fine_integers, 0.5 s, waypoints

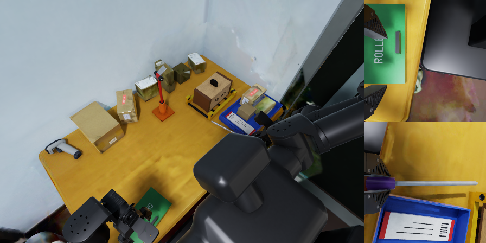R 158 -432 56, 42 9 -90, 22 -97 1, 22. L 199 242 151, -8 -2 -100, -17 98 0, 80. Camera 21 188 1002, 41 -38 -83, -68 -73 0
15767,-43244,5645,-30002,-3408,-6866,2196,19902,24186,15079,2663,-30510,171,8012

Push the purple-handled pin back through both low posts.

15818,-42942,5586,-30415,-901,-7001,0,19921,24201,15075,2675,-30510,169,8002
